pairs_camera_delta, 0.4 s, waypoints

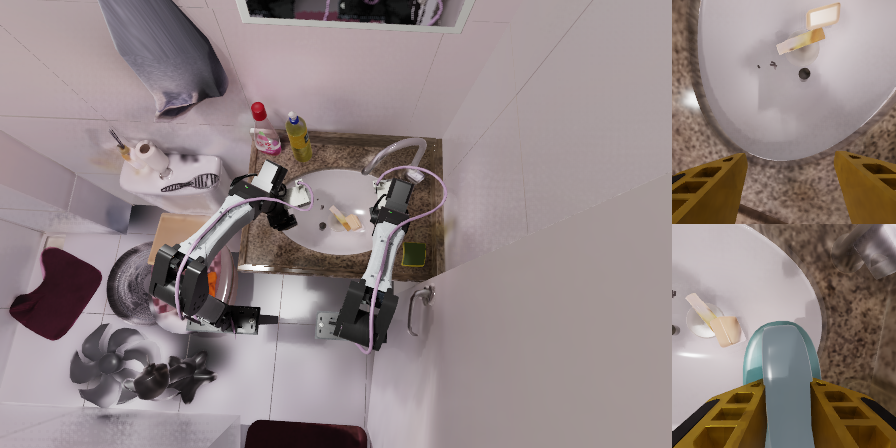R 155 -31 1047, 12 -11 99, 98 -17 -14, 26. L -143 -41 1049, 27 11 96, 38 90 -21, 65. Camera 1248, 0 -26 -97

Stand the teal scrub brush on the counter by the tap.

R: position x=+91 y=-41 z=+8 rotation rx=-0.1 ry=+1.7 rz=+8.0 grip=-26 | L: position x=+60 y=-15 z=+52 rotation rx=+2.2 ry=+0.8 rz=+32.1 grip=-9
